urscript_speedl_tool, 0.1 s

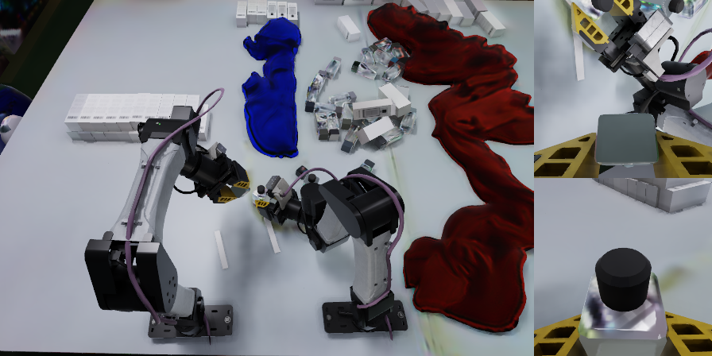R -12 820 428, -82 28 50, 52 -1 86, 35. L -63 641 356, 65 76 1, 71 -61 35, 31. Camera 867, 0 86 52, 100 0 0

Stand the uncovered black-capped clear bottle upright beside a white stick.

speedl(in_tool([-0.008, 0.001, -0.001, 0.00, 0.00, 0.00]), a=5) # right
rq_move(255) # right
speedl(in_tool([0.089, -0.029, 0.007, 0.17, -0.15, -0.31]), a=5) # left
rq_move(255) # left
